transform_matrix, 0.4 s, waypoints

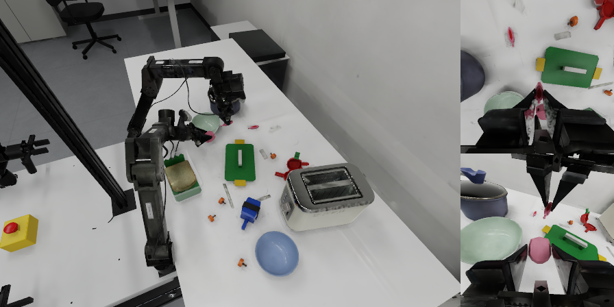R 295 101 85, 91 1 -42, 13 -96 24, 44. L 390 99 129, 13 -12 -98, -25 -96 9, 15. Camera 123 -568 798, 24 58 -78, 92 -39 0
right matrix: 0.403 0.125 0.907 0.295 0.269 -0.963 0.014 0.101 0.875 0.238 -0.422 0.085; gripper: 0.044
left matrix: 0.960 -0.250 0.129 0.390 -0.234 -0.964 -0.124 0.099 0.155 0.089 -0.984 0.129; gripper: 0.015

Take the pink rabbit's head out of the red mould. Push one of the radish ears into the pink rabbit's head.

right matrix: 0.395 0.112 0.912 0.296 0.253 -0.967 0.010 0.100 0.883 0.227 -0.410 0.091; gripper: 0.000
left matrix: 0.968 -0.142 0.208 0.374 -0.110 -0.981 -0.159 0.087 0.227 0.131 -0.965 0.123; gripper: 0.000
